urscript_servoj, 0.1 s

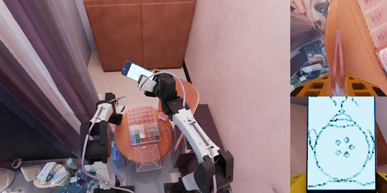R joints 18 82 78 -11 -1 -59, 440 -35 373, 91 32 -25, 37 -43 82, 75. L joints 2 107 78 -50 5 22, 387 179 72, 19 -7 -98, -36 -93 -1, 12. Camera -111 17 894, 65 -3 -76, -6 -100 -2
servoj([0.3082, 1.4258, 1.3638, -0.1915, -0.0228, -1.0227]) # right
rq_move(51) # right
servoj([0.0296, 1.8673, 1.3536, -0.8642, 0.0848, 0.3916]) # left
rq_move(221) # left

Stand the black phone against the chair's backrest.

servoj([0.2814, 1.4157, 1.4491, -0.1452, -0.0716, -1.0999]) # right
rq_move(164) # right
servoj([0.0107, 1.9570, 1.3632, -0.8309, 0.0920, 0.4243]) # left
rq_move(231) # left
